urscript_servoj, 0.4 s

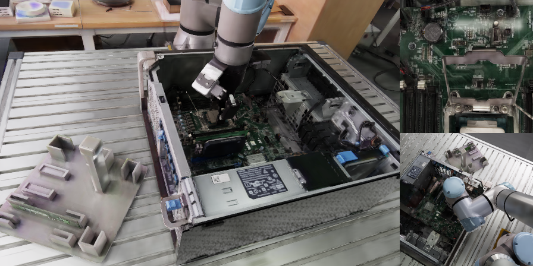R joints 59 -95 146 -140 -89 60, 330 -40 44, -1 0 -100, 100 -1 -1, 46. Camera 760 -284 489, -62 30 -73, 30 95 13
servoj([1.0324, -1.6591, 2.5471, -2.4466, -1.5539, 1.0482])
rq_move(122)

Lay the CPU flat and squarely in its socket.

servoj([1.0324, -1.6511, 2.5510, -2.4589, -1.5539, 1.0483])
rq_move(167)
